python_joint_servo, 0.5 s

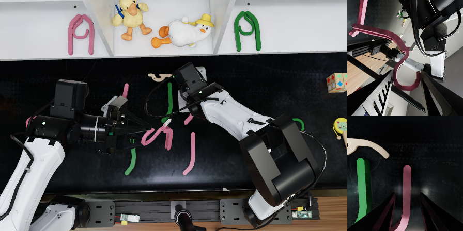R joints 30 106 58 -24 9 26, 335 -87 18, 32 1 -95, 4 -100 0, 40. L joints -10 70 45 -42 78 -55, 190 47 225, -9 -98 -19, 52 -21 83, 46. Camera 67 -9 891, 24 -2 -97, -2 -100 1
right.servo_j([0.530, 1.846, 1.005, -0.426, 0.152, 0.455])
right.gripper.move(0.040)
left.servo_j([-0.172, 1.230, 0.788, -0.730, 1.357, -0.962])
left.gripper.move(0.046)

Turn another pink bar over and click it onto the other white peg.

right.servo_j([0.530, 1.846, 1.006, -0.426, 0.152, 0.456])
right.gripper.move(0.000)
left.gripper.move(0.000)
